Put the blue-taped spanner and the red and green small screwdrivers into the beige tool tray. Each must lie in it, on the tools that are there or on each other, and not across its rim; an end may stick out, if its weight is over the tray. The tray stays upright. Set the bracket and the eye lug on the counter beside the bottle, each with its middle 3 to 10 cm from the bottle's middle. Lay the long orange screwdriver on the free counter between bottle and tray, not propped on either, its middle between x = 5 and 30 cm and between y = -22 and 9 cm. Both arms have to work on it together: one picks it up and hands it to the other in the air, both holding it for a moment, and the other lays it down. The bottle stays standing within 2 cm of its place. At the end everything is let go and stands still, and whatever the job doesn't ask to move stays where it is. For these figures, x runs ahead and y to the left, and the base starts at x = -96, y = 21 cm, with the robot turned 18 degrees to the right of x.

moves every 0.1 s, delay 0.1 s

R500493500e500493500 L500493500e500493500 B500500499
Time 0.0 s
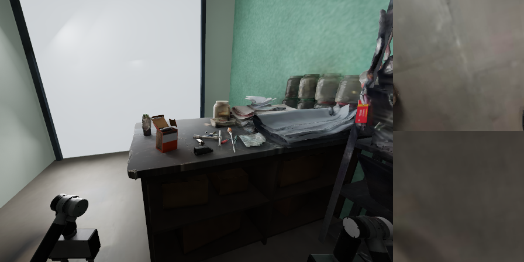C518 R607669334500600501600500501082e619655271 L395668352499600499600501502082e390649285 E500517

R500486499e500486499 L501486501e501486500
R500483499e500482499 L501482501e501482500
R500483499e500482499 L500482500e500482500
R500482500e500482500 L500482500e500482500
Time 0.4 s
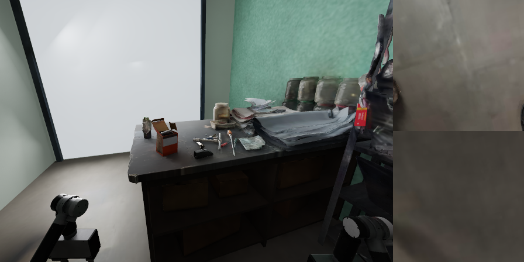C518 R607669334500600501600500501082e619656271 L395668352499600499600501502082e390650285 E500517

R500482500e500482500 L500482501e500482500
R500482500e500482500 L500482501e500482501
R500482500e500483500 L500482501e500482500
R500483499e500483499 L501482501e500482500
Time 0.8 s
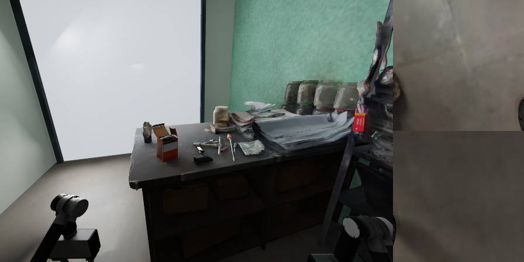C518 R607669334500600501600500501082e619656271 L395668352499600499600501502082e390650285 E500517

R500483499e501483499 L501482500e501482500
R500482500e501482500 L500482500e501482500
R500482500e500482500 L500482501e500482500
R500482500e500482500 L501482501e500482500
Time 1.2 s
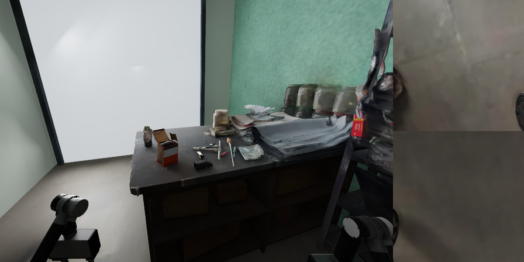C518 R607669334500600501600500501082e619656271 L395668352499600499600501502082e390650285 E500517

R500483500e500483500 L500482500e500482500
R500483500e500483499 L500482500e500482500
R500482499e500482499 L500482501e501482500
R500482499e500482500 L500482501e501482500
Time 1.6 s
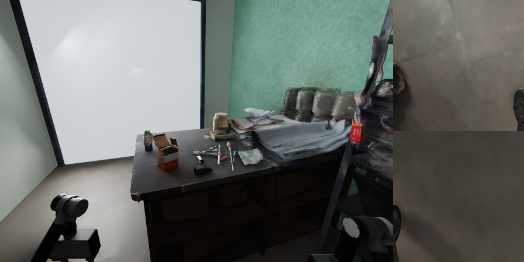C518 R607669334500600501600500501082e619656271 L395668352499600499600501502082e390650285 E500517

R500482500e500483500 L501483500e500483500
R500483500e500483500 L501482500e500482500
R500483500e500482499 L500482501e500482500
R500482499e500482499 L500482501e500482500
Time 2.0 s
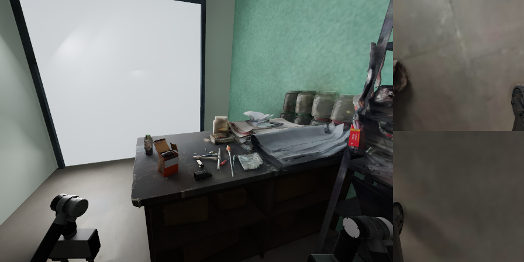C518 R607669334500600501600500501082e619656271 L395668352499600499600501502082e390650285 E500517

R500482499e501482500 L500482500e500482500
R500482500e501482500 L501482501e501482500
R500482500e500482500 L501482501e501482500
R500483500e500483500 L500482500e500482500
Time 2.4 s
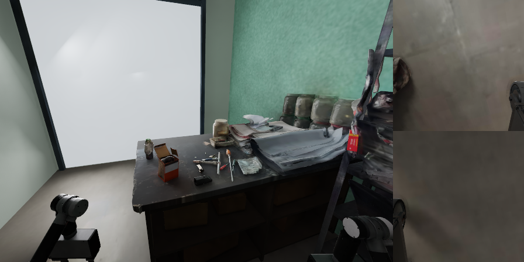C518 R607669334500600501600500501082e619656271 L395668352499600499600501502082e390650285 E500517

R500483500e500483500 L500482500e500483500
R500482500e500482500 L500483501e500482500
R500482500e500482499 L501483501e500482500
R500482499e500482499 L501482500e501482500
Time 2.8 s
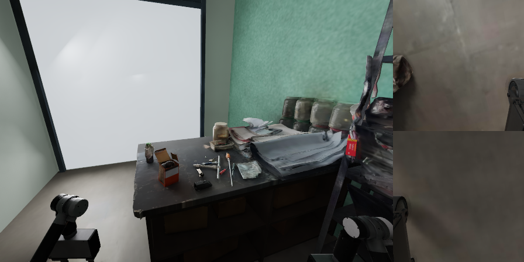C518 R607669334500600501600500501082e619656271 L395668352499600499600501502082e390650285 E500517

R500483499e500483499 L500482501e501482501
R500483500e500483500 L500482501e500482500
R500482500e500482500 L500482500e500482500
R500482500e500482500 L500482500e500482500
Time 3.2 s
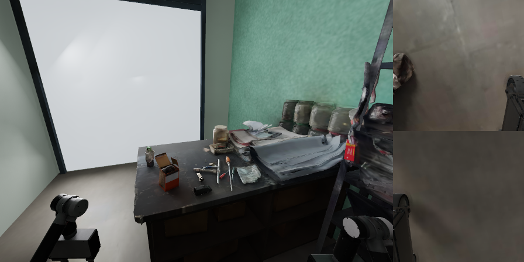C518 R607669334500600501600500501082e619656271 L395668352499600499600501502082e390650285 E500517

R500482500e500482500 L501482501e500482500
R501482500e500482500 L501482501e501482500
R500482500e500482500 L500482500e501482500
R500482500e500482500 L500482500e500482500
